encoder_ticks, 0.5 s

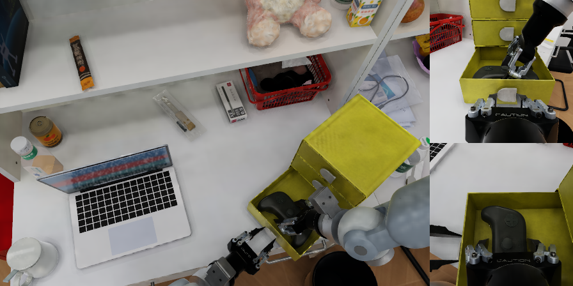R joints 40 50 -131 122 111 11 30, 387 -166 18, 44 24 -87, 47 -88 0, 74. L joints 41 -44 51 -114 -38 12 -11, 334 -99 42, 43 -77 -47, -87 -48 0, 37. Camera 175 73 922, 45 -10 -89, -21 -98 0
2507,2622,557,3438,3312,2172,2393,74,2514,1548,2624,751,1617,2179,1917,37

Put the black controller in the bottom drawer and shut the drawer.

2629,2583,542,3504,3345,2106,2383,77,2514,1548,2624,751,1617,2179,1917,0
